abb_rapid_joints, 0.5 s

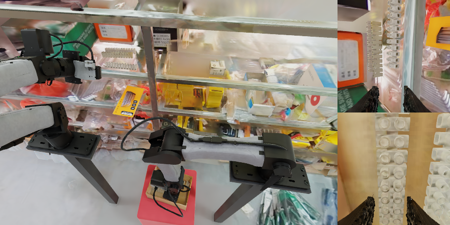R joints 86 195 87 21 0 9, 20 -38 268, 1 6 -100, 98 -21 0, 34. L joints 16 42 15 -10 29 98, 259 297 811, 80 -28 -53, -56 -2 -83, 27. Camera -243 -64 1243, 61 10 -78, 16 -99 0
T_ROB_R: MoveAbsJ [86.4,194.5,87.0,21.2,-0.4,8.8], vmax, fine, tool0;
T_ROB_R: g_MoveTo 33.8;
T_ROB_L: MoveAbsJ [16.2,42.0,14.6,-9.6,29.0,98.4], vmax, fine, tool0;
T_ROB_L: g_MoveTo 26.9;

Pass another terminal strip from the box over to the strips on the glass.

T_ROB_R: g_MoveTo 7.0;
T_ROB_L: g_MoveTo 50.2;
